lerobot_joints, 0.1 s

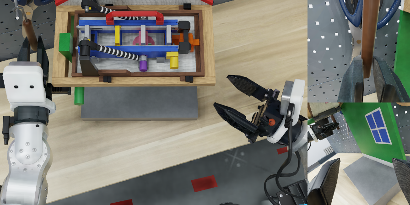R joints -21 -28 28 40 65 -33 57, 277 -106 129, 69 72 12, 69 -59 -42, 66. L joints -34 41 -25 15 -35 -11 10, 409 176 200, 98 -18 -5, -18 -97 -14, 12. Camera 116 59 791, 26 -6 -96, -24 -97 0
{"right_j1.pos": -20.9, "right_j2.pos": -27.7, "right_j3.pos": 28.0, "right_j4.pos": 39.8, "right_j5.pos": 64.6, "right_j6.pos": -32.7, "right_j7.pos": 56.9, "right_grip.pos": 81, "left_j1.pos": -33.8, "left_j2.pos": 41.0, "left_j3.pos": -25.2, "left_j4.pos": 14.6, "left_j5.pos": -35.0, "left_j6.pos": -11.0, "left_j7.pos": 9.6, "left_grip.pos": 15}

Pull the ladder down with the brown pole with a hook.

{"right_j1.pos": -20.9, "right_j2.pos": -27.7, "right_j3.pos": 28.0, "right_j4.pos": 39.8, "right_j5.pos": 64.6, "right_j6.pos": -32.7, "right_j7.pos": 56.9, "right_grip.pos": 82, "left_j1.pos": -31.0, "left_j2.pos": 42.1, "left_j3.pos": -24.7, "left_j4.pos": 12.6, "left_j5.pos": -34.0, "left_j6.pos": -14.0, "left_j7.pos": 10.4, "left_grip.pos": 0}
